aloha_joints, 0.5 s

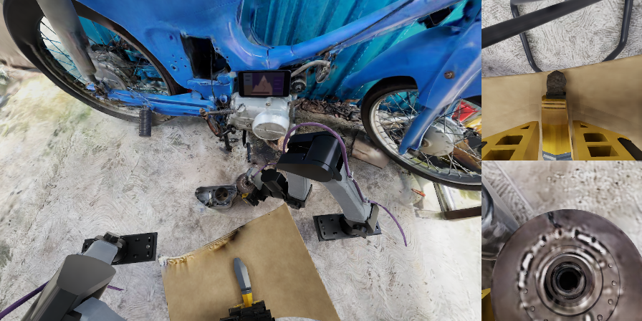R joints 55 139 27 66 0 1, 204 -76 29, 41 57 -72, 80 -59 -1, 93. L joints -119 118 106 -78 -13 55, -158 -2 283, 21 -11 -97, -9 99 -13, 19. Camera -31 29 810, 41 -9 -91, -10 -99 5
[-2.073, 2.058, 1.845, -1.365, -0.230, 0.962, 0.20, 0.951, 2.430, 0.472, 1.158, 0.006, 0.019, 1.00]

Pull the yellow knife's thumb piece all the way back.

[-2.067, 2.067, 1.844, -1.355, -0.215, 0.943, 0.00, 0.966, 2.232, 0.282, 1.106, 0.019, 0.041, 1.00]
